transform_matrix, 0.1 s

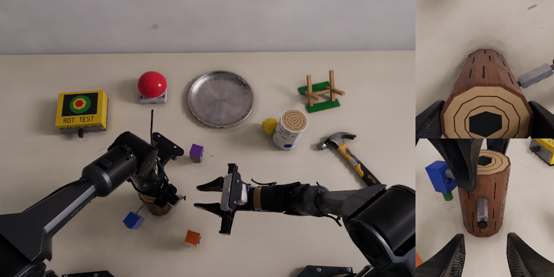R 211 16 103, 15 90 -40, 99 -16 0, 36. L 228 130 115, -1 0 -100, -63 -77 0, 70. Camera 1 1 876, 43 0 -90, -2 -100 0
right matrix: 0.064 0.987 0.148 0.211 0.398 -0.161 0.903 0.016 0.915 0.001 -0.403 0.103; gripper: 0.036
left matrix: 0.774 -0.633 -0.005 0.228 -0.633 -0.774 0.001 0.130 -0.004 0.003 -1.000 0.115; gripper: 0.070

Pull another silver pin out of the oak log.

right matrix: 0.061 0.988 0.141 0.210 0.399 -0.154 0.904 0.026 0.915 0.001 -0.404 0.101; gripper: 0.034
left matrix: 0.772 -0.635 -0.004 0.228 -0.635 -0.772 -0.002 0.129 -0.002 0.004 -1.000 0.113; gripper: 0.050
